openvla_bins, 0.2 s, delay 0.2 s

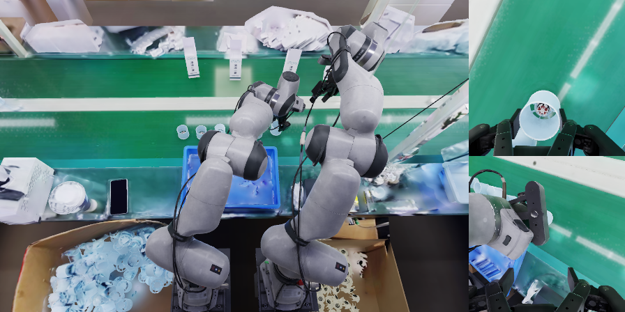R 359 -238 1180, -40 58 71, 82 -12 56, 78. L 216 -153 1382, -1 46 89, 51 76 -39, 56. Camera 1220, 1 -46 -89

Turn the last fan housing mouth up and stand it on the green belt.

128 128 128 128 128 128 222 128 128 128 128 128 128 46
